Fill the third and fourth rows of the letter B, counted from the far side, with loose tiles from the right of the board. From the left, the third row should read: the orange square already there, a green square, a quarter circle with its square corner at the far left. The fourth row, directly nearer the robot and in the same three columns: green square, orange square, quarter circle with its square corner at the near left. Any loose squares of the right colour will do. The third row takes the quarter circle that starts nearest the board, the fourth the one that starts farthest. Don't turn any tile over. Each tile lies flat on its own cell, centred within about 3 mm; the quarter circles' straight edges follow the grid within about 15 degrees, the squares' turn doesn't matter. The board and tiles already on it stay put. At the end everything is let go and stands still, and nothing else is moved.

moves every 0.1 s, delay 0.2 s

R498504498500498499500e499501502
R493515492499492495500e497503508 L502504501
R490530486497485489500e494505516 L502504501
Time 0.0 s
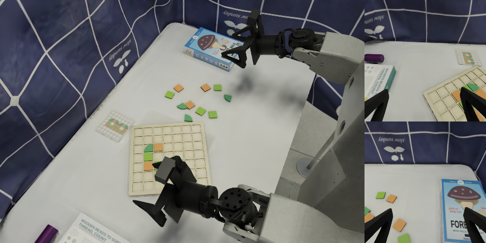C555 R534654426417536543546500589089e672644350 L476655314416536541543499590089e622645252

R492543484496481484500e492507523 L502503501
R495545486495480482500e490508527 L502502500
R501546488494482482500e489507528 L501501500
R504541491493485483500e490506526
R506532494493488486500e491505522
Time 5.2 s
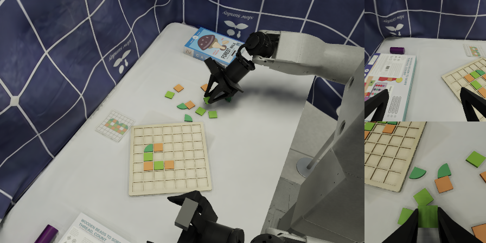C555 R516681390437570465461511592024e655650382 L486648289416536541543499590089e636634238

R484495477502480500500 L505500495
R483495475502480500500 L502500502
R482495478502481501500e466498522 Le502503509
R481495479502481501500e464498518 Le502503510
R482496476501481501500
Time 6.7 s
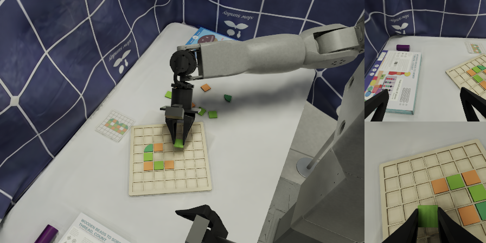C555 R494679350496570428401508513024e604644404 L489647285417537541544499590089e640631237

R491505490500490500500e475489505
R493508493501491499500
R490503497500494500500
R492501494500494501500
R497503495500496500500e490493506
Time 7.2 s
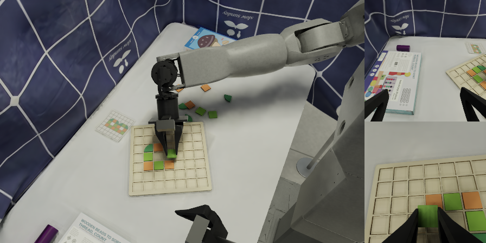C555 R489681346507570429400508498024e593640404 L489647285416536541544499590089e641631238

R499505499e495494510
R500506505
R498505511
R499506508
R500504503
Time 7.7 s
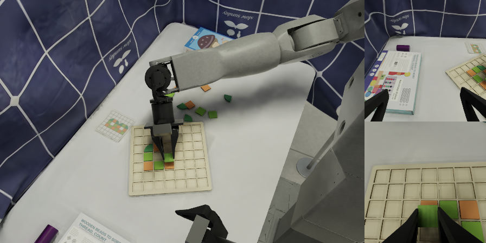C555 R488682344510570429401508494024e589638404 L489647285416537541544499590089e641631239

R500502502e500497507
R501500501e500497507
R500500503
R500500503
hold
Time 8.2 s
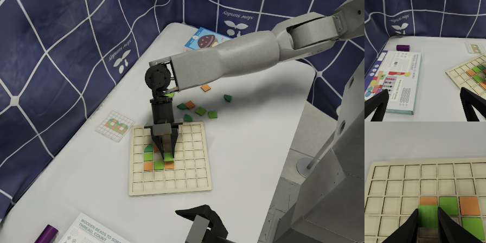C555 R488683345510570429401508494024e588637406 L489647285416537541544499590089e641631239

hold
hold
hold
hold
hold
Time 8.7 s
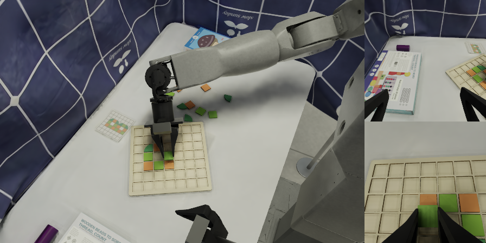C555 R488683345510570429401508494024e589637406 L489647285416537541544499590089e641631239

R500503502
R500505504
R500507505
R500507505
R500506504e499496507
R499505503e498496508
R499504505
R497501505
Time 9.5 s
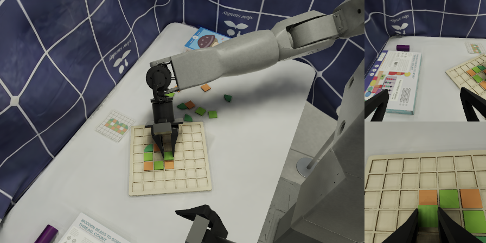C555 R489687346511570429401509493024e588637407 L489647285416537541544499590089e641631239

R499500502
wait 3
R499500501e500500500
R498500501e499500500
R498500501e499500500
Re499500500
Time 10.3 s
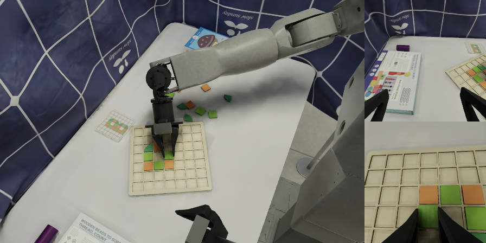C555 R488687348510570429401508494024e588636408 L489647285416537541544499590089e641631239

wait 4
R499499499e500500500
R500499498e501501499
R501499497e501501499
R501500497e501501500
R501500498
hold
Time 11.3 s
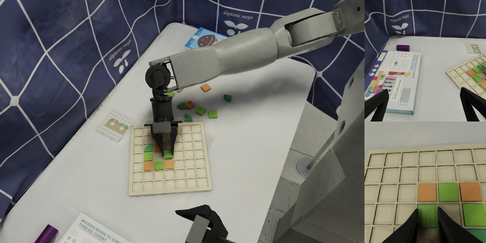C555 R488687348510570429401508494024e588636408 L489647285416537541544499590089e641631239

R501500498
R501500498
R501500498
hold
hold
hold
hold
R501501500e501501500
R501502500e502501499
R501502500e502502499
Re502501499
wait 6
R500500500500500500515
R500500500500500500515
R500500500500500500511
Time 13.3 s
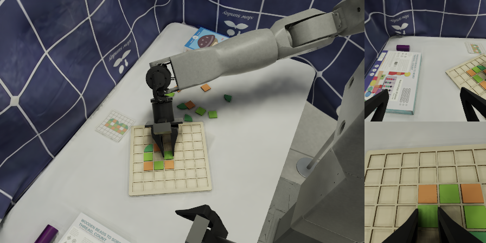C555 R488687348510570429401508494027e588636408 L489647285416537541544499590089e641631239

hold
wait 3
R500493500
R500486500
R500480500
R500479502
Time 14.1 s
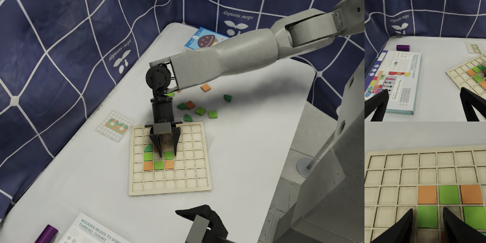C555 R488686347510570429400508494038e588636408 L489647285416537541544499590089e641631239

R500487504
R499494504e499495510
R499499503e499496508
R500500504
R499499504
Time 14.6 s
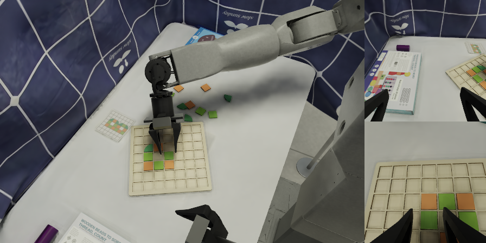C555 R489680346511570429401508493038e588635410 L489647285416537541544499590089e641631239

R500500503
R500500502
hold
hold
hold
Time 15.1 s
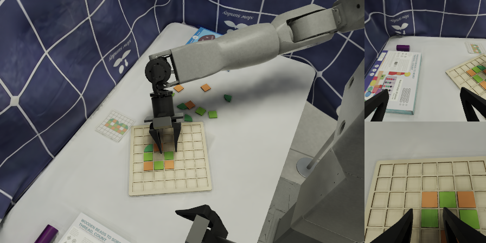C555 R489680347510570429401508494038e588635411 L489647285416537541544499590089e641631239

hold
R498500506500502501500e503501501
R494500521499507501500e510504502
R490501544498514500500e519507504
R492507567499520499500e528509507
R498514583500524499500e535510509
R506518592500525498500e539510509
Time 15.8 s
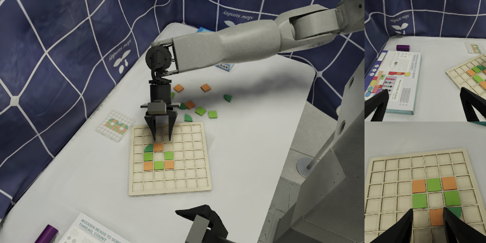C555 R483677362496568427401506511038e593636412 L489647285416537541544499590089e641631239

R514519592501524497500e538509508
R519518583502521497500e534507507
R519516566501516498500e528505505
R516512539501510498500e519504502
R509508514501504499500e509502500
